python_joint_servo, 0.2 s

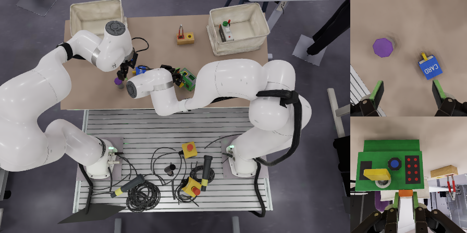R joints 17 12 53 -118 -54 92 -43, 367 -46 127, 55 -56 -61, 71 70 1, 24. L joints -35 -21 4 -142 8 121 -101, 376 211 123, 6 6 -100, 93 -38 3, 81. Camera -141 -26 1069, 28 0 -96, -1 -100 -1
right.servo_j([0.295, 0.207, 0.918, -2.067, -0.945, 1.611, -0.747])
right.gripper.move(0.024)
left.servo_j([-0.613, -0.373, 0.066, -2.486, 0.148, 2.119, -1.767])
left.gripper.move(0.081)

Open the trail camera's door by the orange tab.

right.servo_j([0.417, 0.350, 0.895, -1.998, -1.068, 1.417, -0.646])
right.gripper.move(0.000)
left.gripper.move(0.082)
